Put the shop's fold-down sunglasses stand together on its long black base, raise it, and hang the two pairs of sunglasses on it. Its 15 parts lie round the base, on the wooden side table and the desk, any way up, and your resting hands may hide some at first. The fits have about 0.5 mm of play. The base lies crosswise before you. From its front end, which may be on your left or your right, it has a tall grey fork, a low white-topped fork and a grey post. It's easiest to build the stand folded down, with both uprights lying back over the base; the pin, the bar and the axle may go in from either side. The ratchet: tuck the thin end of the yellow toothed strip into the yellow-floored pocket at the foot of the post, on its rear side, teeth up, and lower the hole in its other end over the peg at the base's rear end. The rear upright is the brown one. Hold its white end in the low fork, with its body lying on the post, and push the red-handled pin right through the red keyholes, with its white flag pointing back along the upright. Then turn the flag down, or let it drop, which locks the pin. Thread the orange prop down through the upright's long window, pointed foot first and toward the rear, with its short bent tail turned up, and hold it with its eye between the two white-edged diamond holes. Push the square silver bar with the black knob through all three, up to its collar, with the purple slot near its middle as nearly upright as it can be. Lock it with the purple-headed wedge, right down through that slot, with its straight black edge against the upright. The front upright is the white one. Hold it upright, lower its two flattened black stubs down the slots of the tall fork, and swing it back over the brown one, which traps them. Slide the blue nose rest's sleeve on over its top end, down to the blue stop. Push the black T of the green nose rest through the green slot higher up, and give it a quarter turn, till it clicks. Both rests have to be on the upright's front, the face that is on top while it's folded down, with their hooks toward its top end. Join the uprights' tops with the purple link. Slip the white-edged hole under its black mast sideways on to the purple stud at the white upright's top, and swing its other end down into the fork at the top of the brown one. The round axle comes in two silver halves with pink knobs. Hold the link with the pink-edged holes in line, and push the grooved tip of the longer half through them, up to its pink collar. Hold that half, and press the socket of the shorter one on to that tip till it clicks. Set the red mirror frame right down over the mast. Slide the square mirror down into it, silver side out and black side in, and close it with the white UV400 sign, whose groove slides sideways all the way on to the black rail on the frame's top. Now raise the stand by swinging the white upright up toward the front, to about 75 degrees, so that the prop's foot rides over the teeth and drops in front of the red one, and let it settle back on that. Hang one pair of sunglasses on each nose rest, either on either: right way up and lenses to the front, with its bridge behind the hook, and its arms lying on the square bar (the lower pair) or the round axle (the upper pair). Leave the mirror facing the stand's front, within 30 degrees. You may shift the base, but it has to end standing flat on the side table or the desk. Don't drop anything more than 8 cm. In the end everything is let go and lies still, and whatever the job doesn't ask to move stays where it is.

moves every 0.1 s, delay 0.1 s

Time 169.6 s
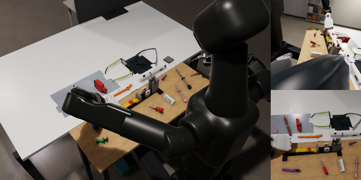C548 R581726490424527441436479574098e670727452 L470758443480597515579507561015e454665384

L506500504
L506500504
L506500504
L506500504
L506500504
L506500504
L506500504
L506500504
L503497501
L500494498
L498491496
L496489495
L495493500
L497497505
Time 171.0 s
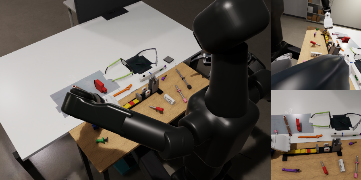C548 R581726490424527441436479574098e670727452 L470758440482597514580507560015e454665383

L499498505
L499497504
L500496504
L501496504
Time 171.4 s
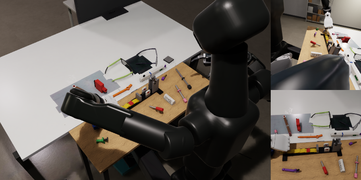C548 R581726490424527441436479574098e670727452 L470758441482597514579506560015e454665382

L500496504
L500496504
L500497503
L499498502
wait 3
L501500497501497502490
L502501495501494504490
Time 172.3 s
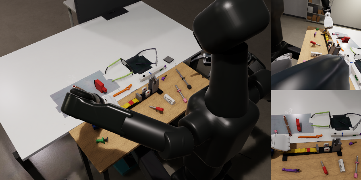C548 R581726490424527441436479574098e670727452 L469757442480597516579507562015e454664382

L504501492500495502490
L504502494499497502490
L502504496498498503490
L502503497498499502490
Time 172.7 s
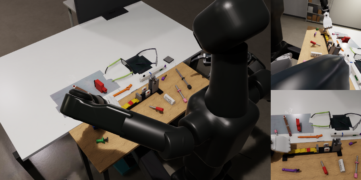C548 R581726490424527441436479574098e670727452 L471758440475596515575509565015e454664381

L501503498
L501502498
L501502498
L501502499
L500502498
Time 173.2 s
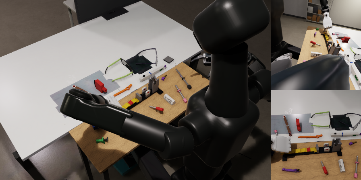C548 R581726490424527441436479574098e670727452 L471758440475596515575510566015e454664381

L500502499
L500502499
hold
hold
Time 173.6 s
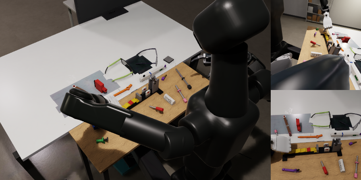C548 R581726490424527441436479574098e670727452 L471758440475596513575510565015e454664382

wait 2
L500503498497500496490
L499505497495501492490
L500503501497501495490
L501502503
L503502502
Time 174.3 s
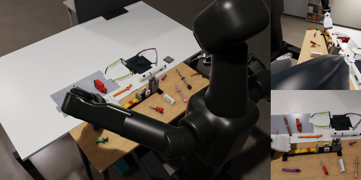C548 R581726490424527441436479574098e670727452 L471758440481598510576508565015e454664383

L504502502
L505502502
L505502502
L504502500
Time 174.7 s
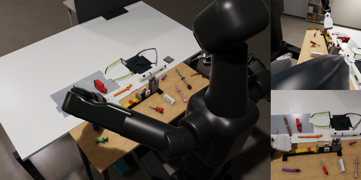C548 R581726490424527441436479574098e670727452 L471758441480598510576509565015e455664384

L503502498
L504502497
L505502497
L505502499
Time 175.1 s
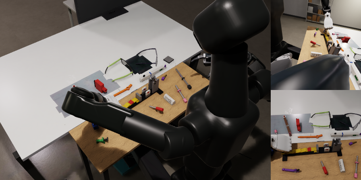C548 R581726490424527441436479574098e670727452 L471758441479597510575509565015e455664384

L505502501500503499490
L504502502500503499490
L504503502500503498490
L504503503500503499490
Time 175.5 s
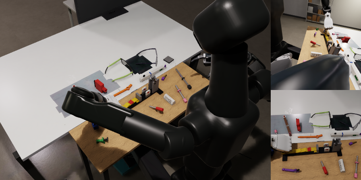C548 R581726490424527441436479574098e670727452 L471758441480597510576509564015e455664384

L504503503500503499490
L504503504500504499490
L504503504500504499490
L504502505500504499490
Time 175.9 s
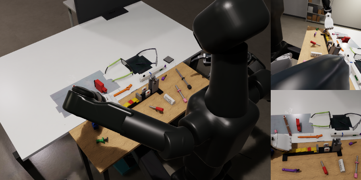C548 R581726490424527441436479574098e670727452 L470758442480598510578509562015e455665385

L505502507501504499490
L506502505501503499490e504500510
L507502504e504499508
L507502503
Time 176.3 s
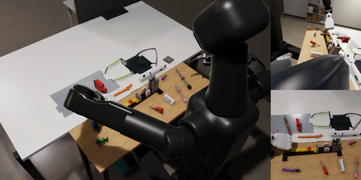C548 R581726490424527441436479574098e670727452 L470758443480597511579509560015e456664387

L508502502
L508502502
L508502502
L508502502
L508502502
L508502502
L508502502
L508502502
L508502502
L508502502
L505499499
L501496496
L499493494
L497490493
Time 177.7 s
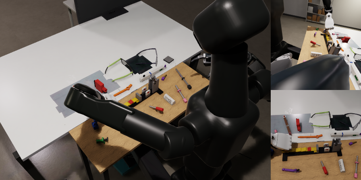C548 R581726490424527441436479574098e670727452 L470758442482598510580509559015e456664387

L497494498
L498497504
L499498505
L500497504
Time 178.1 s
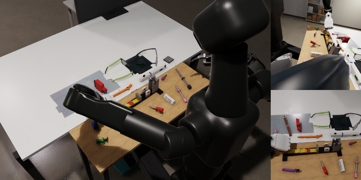C548 R581726490424527441436479574098e670727452 L469758441481598510580509559015e456663386

L501496504
L501496504
L501497504
L501497503
L500497503
L500498502
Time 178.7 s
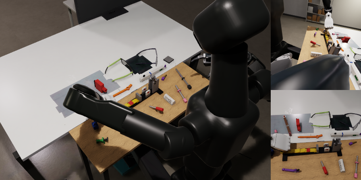C548 R581726490424527441436479574098e670727452 L470758441482598510580509559015e456663386

hold
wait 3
L500501497502498502490
L500503495503496505490
L501504491502496505490
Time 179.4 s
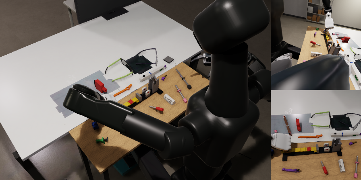C548 R581726490424527441436479574098e670727452 L470758442477596514578510562015e455663385

L502505493500497504490
L502507495498497504490
L501505496498498502490
L500504496e497505496
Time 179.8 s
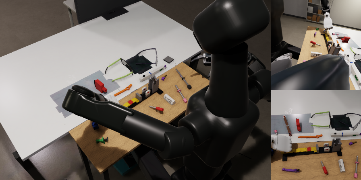C548 R581726490424527441436479574098e670727452 L471758442473595514576512564015e455663384

L499504496e497505496
L499504495
L499504495
L499504495
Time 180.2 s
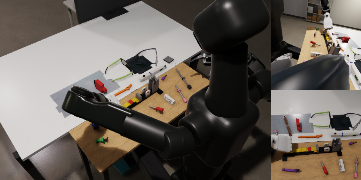C548 R581726490424527441436479574098e670727452 L471758442473595514576512564015e455664384

L499504496
L499504496
L499503496
L500503496
L500503496
L500503496
L499503496
L499503496
L499503496
L499503496
L499503494
L499502491500500499490
L501502494
L503501497
L503501500
L504501500
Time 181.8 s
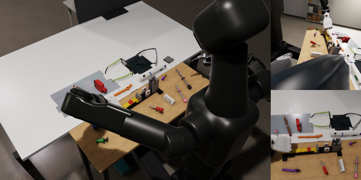C548 R581726490424527441436479574098e670727452 L471758441474595515576511564015e454664383

L504501501
L505501502
L505501500
L505502498
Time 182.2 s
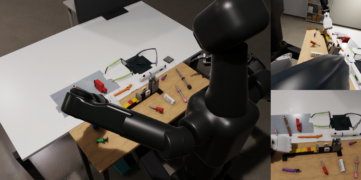C548 R581726490424527441436479574098e670727452 L471758441473595514576511565015e454664383

L505502498
L506502497
L506502499
L505502501499503499490
